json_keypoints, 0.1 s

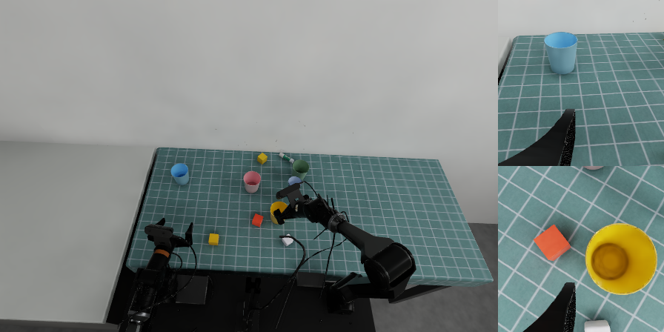R 276 -120 151, 40 26 -88, 54 -84 0, 100. L 177 283 167, 93 -11 -36, -11 -99 3, 100. Camera -184 27 1086, 57 1 -82, 6 -100 3
{"right": {"points": [227.7, -151.2, 256.1, 243.7, -69.2, 151.2, 308.4, -170.0, 150.7]}, "left": {"points": [65.9, 296.4, 210.0, 170.8, 223.5, 169.0, 183.8, 342.6, 165.7]}}

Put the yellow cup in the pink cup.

{"right": {"points": [231.4, -147.0, 245.4, 246.6, -64.9, 140.4, 312.1, -165.2, 139.8]}}
